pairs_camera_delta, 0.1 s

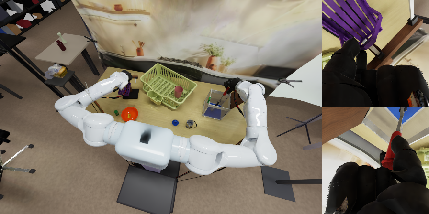R 480 -121 932, -30 41 86, -26 83 -49, 15, tips 19 -127 204, 12 -160 187, -4 -126 111, 10 -126 101, 20 -115 89. L -279 -200 1061, -1 54 84, 2 -84 54, 5, tips 20 147 190, 21 156 179, -1 135 104, 16 126 89, 28 121 85. Camera 1042, 0 -52 -86

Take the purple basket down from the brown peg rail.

R: rotation rx=-0.1 ry=-0.1 rz=-0.1 grip=-15 thumb thumb_x=+0 thumb_y=-1 thumb_z=+0 index index_x=+0 index_y=+0 index_z=+0 middle middle_x=+0 middle_y=+0 middle_z=+0 | L: position x=+0 y=-2 z=-18 rotation rx=+1.1 ry=+0.3 rz=-0.2 grip=-5 thumb thumb_x=+0 thumb_y=+0 thumb_z=+0 index index_x=+0 index_y=+0 index_z=+0
